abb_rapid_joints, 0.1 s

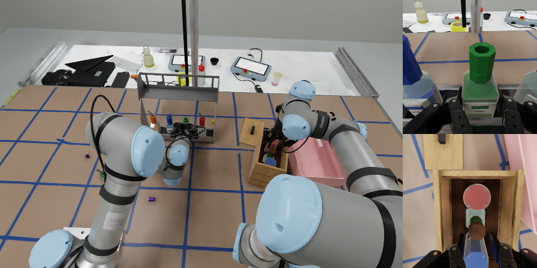R joints 73 -98 118 -111 -89 -2, 438 -370 199, -1 2 -100, -26 -97 -2, 42. L joints -116 -135 -114 38 112 -13, 619 33 80, 88 -2 -47, -2 -100 0, 47. Camera -110 -63 949, 63 1 -78, 4 -100 1
T_ROB_R: MoveAbsJ [72.8,-97.8,117.7,-111.4,-89.2,-2.3], vmax, fine, tool0;
T_ROB_R: g_MoveTo 42.2;
T_ROB_L: MoveAbsJ [-116.4,-134.6,-113.6,37.9,112.3,-13.0], vmax, fine, tool0;
T_ROB_L: g_MoveTo 46.9;

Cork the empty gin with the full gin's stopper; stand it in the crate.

T_ROB_R: MoveAbsJ [72.9,-98.3,117.3,-110.7,-89.4,-2.2], vmax, fine, tool0;
T_ROB_R: g_MoveTo 41.5;
T_ROB_L: g_MoveTo 7.0;
